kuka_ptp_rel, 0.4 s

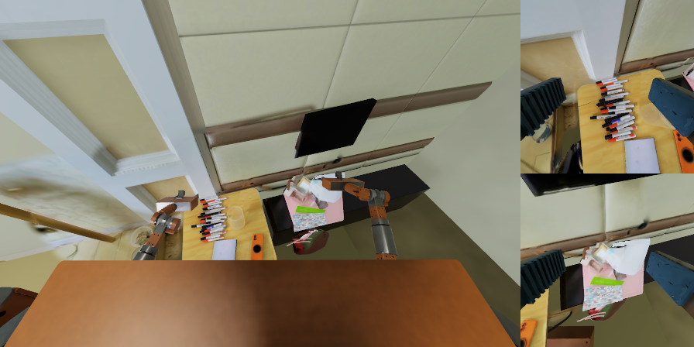R joints 110 -79 -85 -78 15 53 -7, 597 -396 424, 73 -1 -68, -2 -100 -1, 88. L joints -81 -88 103 -99 14 45 -20, 522 383 367, 72 0 -69, 1 -100 1, 88. Torso joints 310. Base. Camera 59 2 1166, 62 -1 -79, 0 -100 1

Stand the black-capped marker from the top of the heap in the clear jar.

R: PTP_REL {A1 0.00, A2 0.00, A3 0.00, A4 0.00, A5 0.00, A6 0.12, A7 0.00}
SET_torso({t1 -28.2})
